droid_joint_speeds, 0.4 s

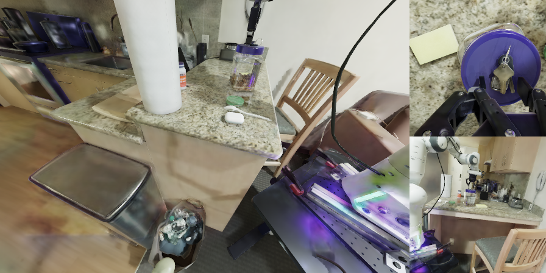R joints 1 8 8 -97 1 105 -35, 596 97 191, -1 1 -100, -68 73 2, 47. Camera 97 571 239, 64 -38 -67, -47 -88 6

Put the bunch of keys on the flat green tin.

[0.01, 0.02, 0.00, 0.02, -0.02, -0.02, 0.02, 0.47]
